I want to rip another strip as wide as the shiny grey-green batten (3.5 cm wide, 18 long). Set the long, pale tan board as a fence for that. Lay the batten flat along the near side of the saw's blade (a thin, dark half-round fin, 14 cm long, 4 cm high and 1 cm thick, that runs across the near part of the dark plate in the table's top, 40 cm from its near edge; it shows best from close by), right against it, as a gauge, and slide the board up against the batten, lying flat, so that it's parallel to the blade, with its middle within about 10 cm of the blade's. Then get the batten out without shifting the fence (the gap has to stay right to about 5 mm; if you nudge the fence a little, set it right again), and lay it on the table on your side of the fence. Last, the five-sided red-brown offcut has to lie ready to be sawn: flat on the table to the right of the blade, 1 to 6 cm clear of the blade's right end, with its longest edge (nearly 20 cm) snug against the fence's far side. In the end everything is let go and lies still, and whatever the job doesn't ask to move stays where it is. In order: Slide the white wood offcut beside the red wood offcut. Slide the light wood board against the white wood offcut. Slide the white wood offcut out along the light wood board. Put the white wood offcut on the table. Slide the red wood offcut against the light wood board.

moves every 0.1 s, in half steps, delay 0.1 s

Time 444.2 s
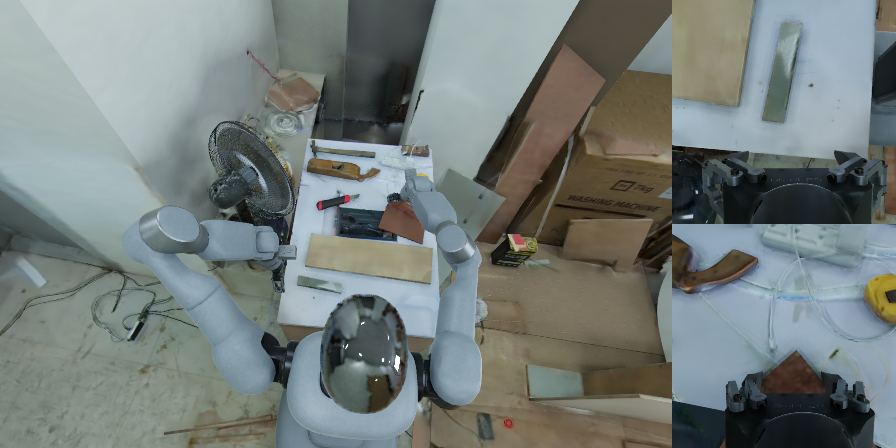C561 R572834466492592539599503511071e590725357 L460811366515599500500500400101e411660334

R511504445486472488500
R517504446492472487500
R507510446491482495500
R500516451492490499500e527482493
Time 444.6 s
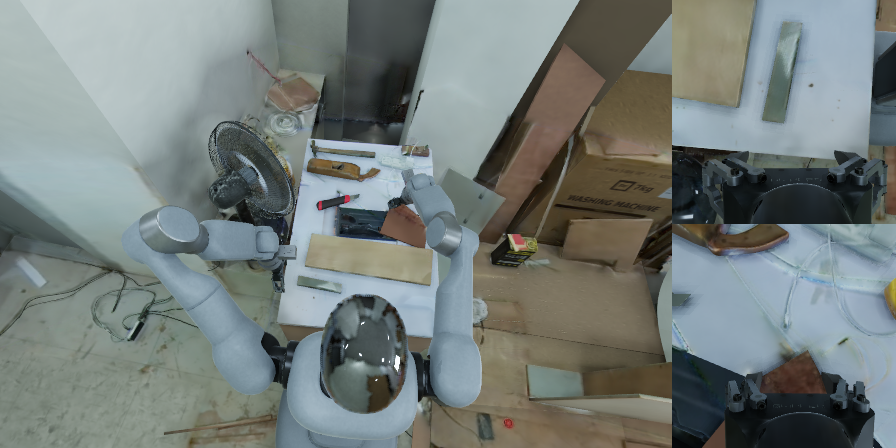C561 R572832458491595531595499530072e584713359 L460811366515599500500500400101e411660334

R505518469494496499500e524498496
R504518477
R503518481
R503518483
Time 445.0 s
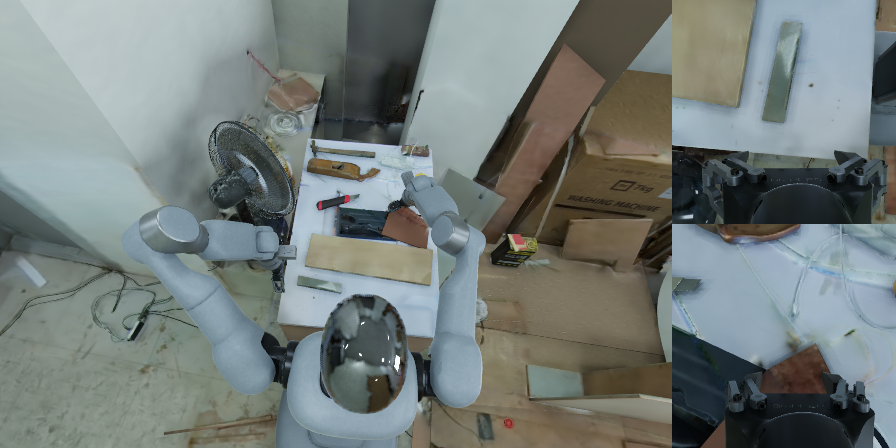C561 R571832455490595530594499533072e587711358 L460811366515599500500500400101e411660334

R503518483
R503518483
R503518483
R503518483
R502500487
R499482492
R493460495
R490444502
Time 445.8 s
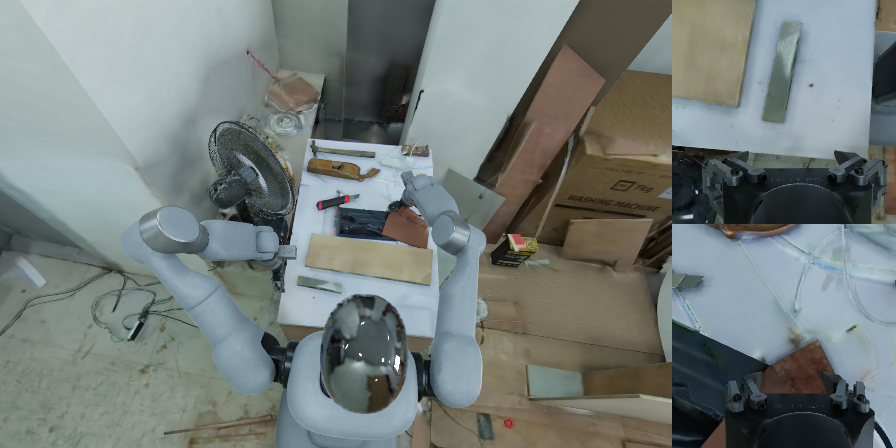C561 R571830454491596528594500533072e587709358 L460811366515599500500500400101e411660334

R478456481502512500486
R471476460500526500486
R448498436496536503467
R442508433498546502474e538488487
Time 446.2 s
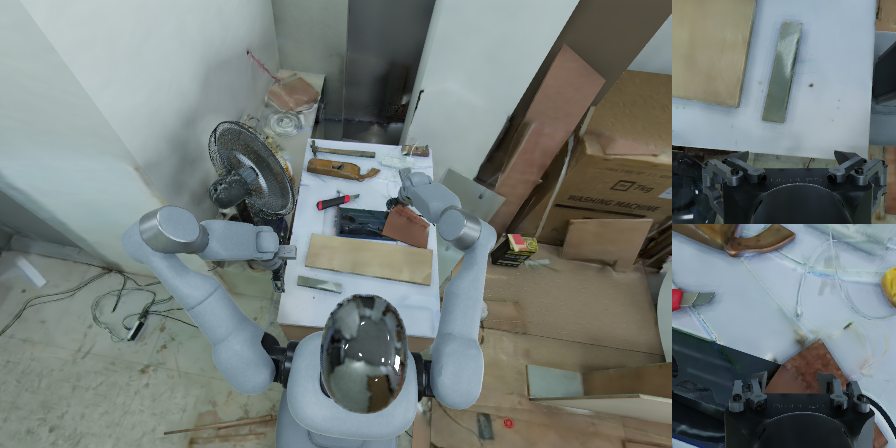C561 R567822450495595530598499519056e590699357 L460811366515599500500500400101e411660334

R439514428498548502460e543510488
R432514425497548505473
R445514439496536503472
R458512455497524505484e537556493
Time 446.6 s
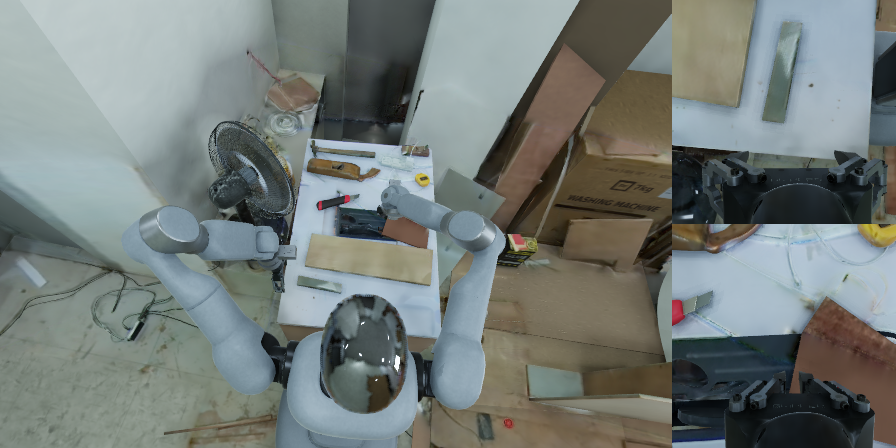C561 R556823438506595530599499484011e595699355 L460811366515599500500500400101e411660334

R481508475499514504494e530540495
R492506489
R499502496
R504504497
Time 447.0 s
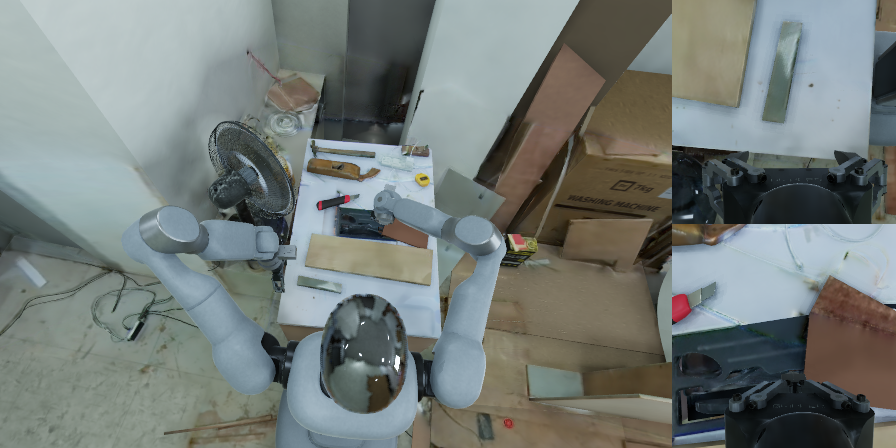C561 R552824434507595529597500475000e599705354 L460811366515599500500500400101e411660334

R504504497
R504504499
hold
hold
hold
